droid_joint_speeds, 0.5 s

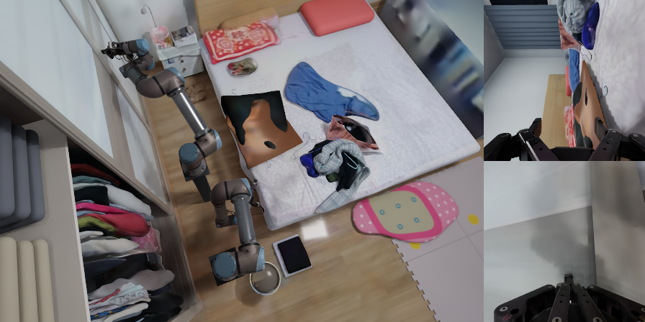R joints 196 -147 -56 2 138 -16, 320 -1185 630, 89 -39 -24, 40 92 0, 0. L joints 170 -193 -94 107 57 -88, -368 -146 161, -68 -73 0, 1 -1 -100, 83. Camera -74 370 1977, -13 -36 -93, -94 34 0

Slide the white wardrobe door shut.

[0.01, 0.00, 0.01, 0.00, -0.01, 0.01, 1.00, 0.00, 0.00, 0.00, 0.00, 0.00, 0.00, 0.06]
